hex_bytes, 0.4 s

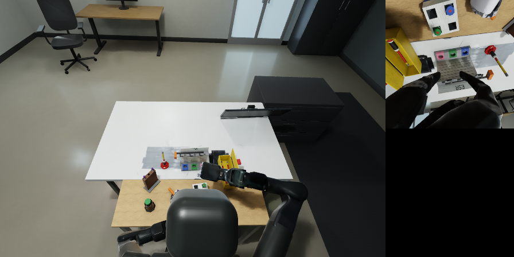R 86 881 448, -11 88 47, -99 -14 3, 30, tips 5 96 177, 6 145 193, -8 97 125, -27 96 127, -46 98 126. L -88 1135 450, -50 63 59, 75 -3 66, 15, tips 36 102 156, 39 142 165, 38 104 106, 57 107 99, 74 111 95. Camera 1144, 2 75 66, 100 -3 0

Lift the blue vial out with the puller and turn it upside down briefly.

846987886ADFA2B7F5A1A8008008008008008008008008008008008008008008009078057377F1807804FFF800800800800800800800800800800800800800800800
